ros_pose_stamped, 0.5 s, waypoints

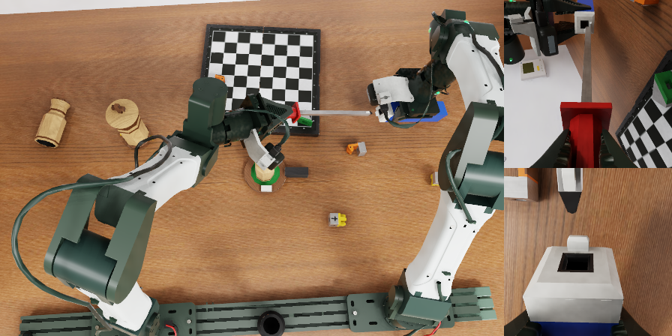R 408 -292 70, -2 26 -97, 99 10 0, 34. L 375 -45 154, 34 -88 -33, -4 34 -94, 20. Camera 8 26 895, 33 0 -94, -5 -100 -1
right_pose: {position: {x: 0.4076, y: -0.2921, z: 0.0704}, orientation: {x: -0.664, y: -0.737, z: -0.089, w: 0.095}}
right_gripper: {position: 0.0338}
left_pose: {position: {x: 0.3750, y: -0.0455, z: 0.1538}, orientation: {x: -0.116, y: 0.808, z: -0.562, w: 0.131}}
left_gripper: {position: 0.0198}

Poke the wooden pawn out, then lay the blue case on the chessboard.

right_pose: {position: {x: 0.4027, y: -0.2855, z: 0.0679}, orientation: {x: -0.663, y: -0.737, z: -0.086, w: 0.099}}
right_gripper: {position: 0.0000}
left_pose: {position: {x: 0.3750, y: -0.0454, z: 0.1537}, orientation: {x: -0.116, y: 0.808, z: -0.563, w: 0.131}}
left_gripper: {position: 0.0000}
